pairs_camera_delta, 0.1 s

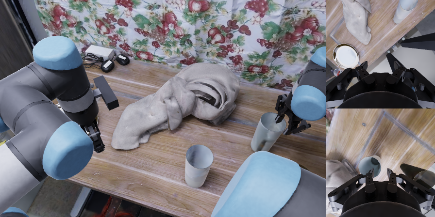R 404 56 830, -1 62 78, 28 76 -59, 42. L -188 77 672, 2 62 78, 50 67 -55, 85. Camera 873, 0 -65 -76

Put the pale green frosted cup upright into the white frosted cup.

R: position x=+5 y=-2 z=+0 rotation rx=+0.1 ry=-0.1 rz=+0.1 grip=-1 | L: position x=+0 y=+0 z=+0
